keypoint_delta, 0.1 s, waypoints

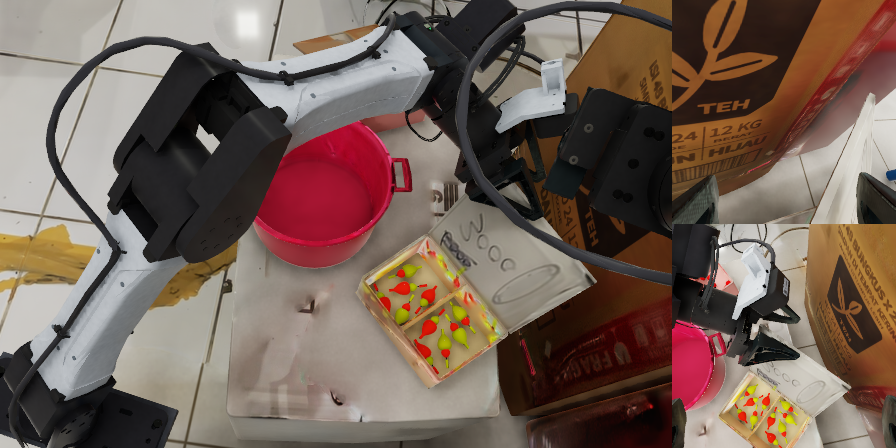R 249 343 212, 15 77 63, 95 6 -31, 98. L 277 561 308, 76 46 -47, -33 -35 -88, 68. Camera 1049, 9 91 41, 100 -10 0

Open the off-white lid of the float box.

R500500501500501498500500498 L530555516512471499455545470
